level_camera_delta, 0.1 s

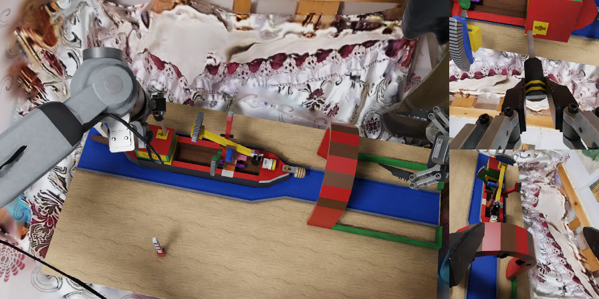R 281 820 380, -72 50 48, 28 -43 86, 91. L -138 936 499, 13 91 40, -99 13 1, 19. Camera 1290, 0 92 40, 100 0 0

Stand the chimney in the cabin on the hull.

R500500500500500500501 L500508502504508505481
